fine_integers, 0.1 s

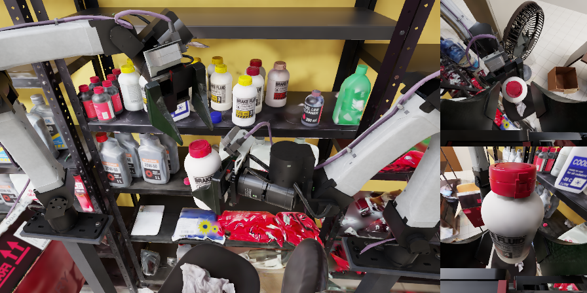R 38 37 55, 34 94 -4, 94 -33 6, 74. L 30 51 194, -66 -66 -36, -67 73 -13, 63. Camera -381 -48 460, 80 10 -59, 12 -99 -1
3808,3721,5493,-14730,-11015,-14715,7379,3019,5125,19352,6358,-18848,6074,6325

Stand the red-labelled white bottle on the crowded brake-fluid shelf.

6965,1877,6907,-15089,-10317,-15535,3253,3194,7293,19427,7800,-18684,6665,4986
